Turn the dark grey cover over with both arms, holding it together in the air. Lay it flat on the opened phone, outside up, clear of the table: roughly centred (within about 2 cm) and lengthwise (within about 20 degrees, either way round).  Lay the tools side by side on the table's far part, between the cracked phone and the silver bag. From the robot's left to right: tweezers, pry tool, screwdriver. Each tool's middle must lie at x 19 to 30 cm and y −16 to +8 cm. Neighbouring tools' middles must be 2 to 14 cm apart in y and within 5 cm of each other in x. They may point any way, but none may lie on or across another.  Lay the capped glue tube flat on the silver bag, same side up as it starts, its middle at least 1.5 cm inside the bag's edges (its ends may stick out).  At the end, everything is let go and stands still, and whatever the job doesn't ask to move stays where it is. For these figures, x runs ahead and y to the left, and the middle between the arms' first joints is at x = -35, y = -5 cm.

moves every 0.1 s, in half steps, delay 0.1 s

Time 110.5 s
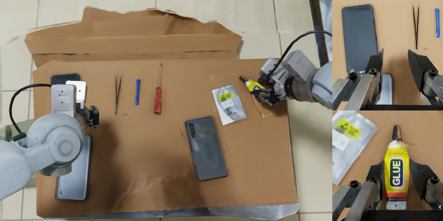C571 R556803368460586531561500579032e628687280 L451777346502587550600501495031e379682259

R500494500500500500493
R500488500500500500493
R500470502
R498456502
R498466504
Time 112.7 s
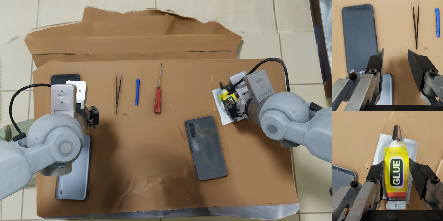C571 R539798358476586544588500548032e625690283 L451777346502587550600501494031e379682259

R494514498500502500490e489494513
R498514500
R498512500500502500490
R502510500498502500518
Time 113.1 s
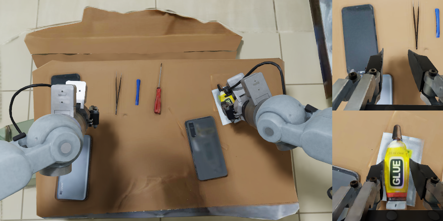C571 R538800358476586545588500547032e623690285 L451777346502587550600501494031e379682259

R502506498498502500518
R502502500500500500514
R500502500500500500505
hold
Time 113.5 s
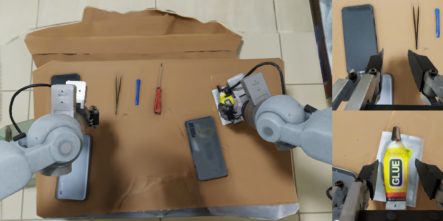C571 R538801358477587544589500546048e623690285 L451777346502587550600501494031e379682259

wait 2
R502486498
R504468496
R519438489
R531418482
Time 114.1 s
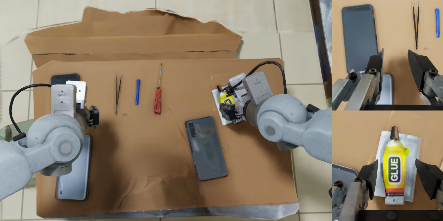C571 R540796356477587544589500546049e627687281 L451777346502587550600501494031e379682259

R546412473
R552416467
R542438473
R525456482
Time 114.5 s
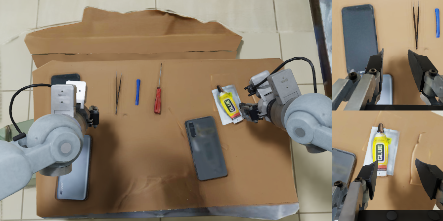C571 R551780351477587544589500546049e635681270 L451777346502587550600501494031e379682259

R509478491
R500490500
R498496502
R498496502
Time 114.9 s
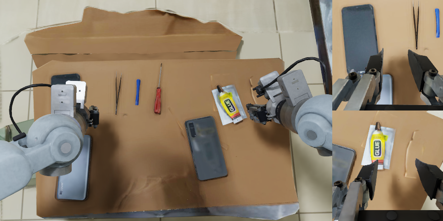C571 R552778350477587544589500546049e637680266 L451777346502587550600501494031e379682259

hold
hold
hold
hold
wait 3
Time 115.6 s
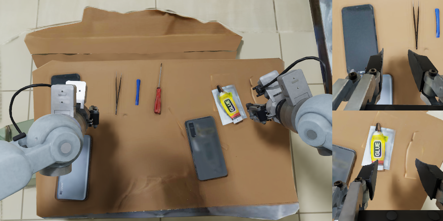C571 R552778350477587544589500546049e637679266 L451777346502587550600501494031e379682259

hold
hold
hold
hold
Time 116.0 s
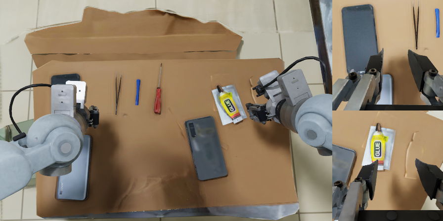C571 R552778350477587544589500546049e637679266 L451777346502587550600501494031e379682259

hold
hold
hold
hold
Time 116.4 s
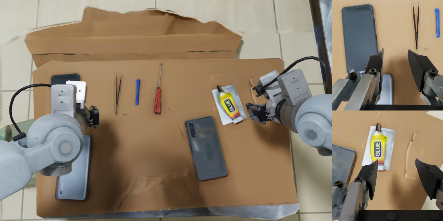C571 R552778350477587544589500546049e637679266 L451777346502587550600501494031e379682259

done
